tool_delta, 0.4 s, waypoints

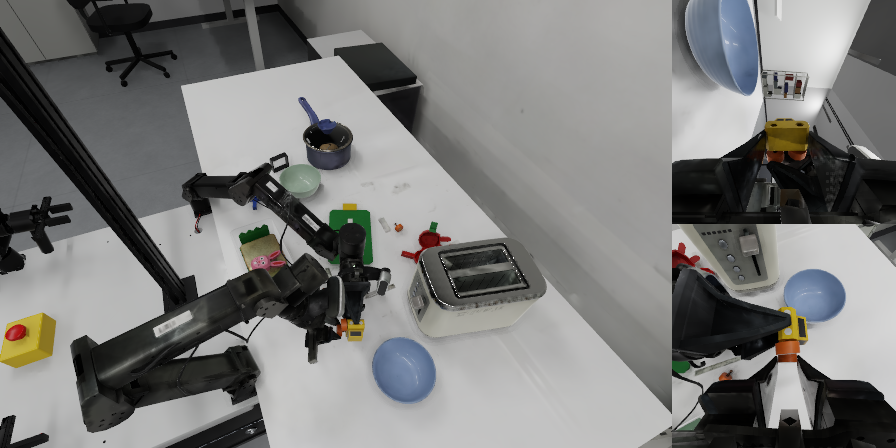R -2 687 271, 56 83 0, 0 0 -100, 23. L 37 675 279, 2 -1 -100, 7 -100 1, 54. Camera 798, 0 78 63, 100 0 0

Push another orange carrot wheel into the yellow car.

R508501505499501500477 L499500501500500500459
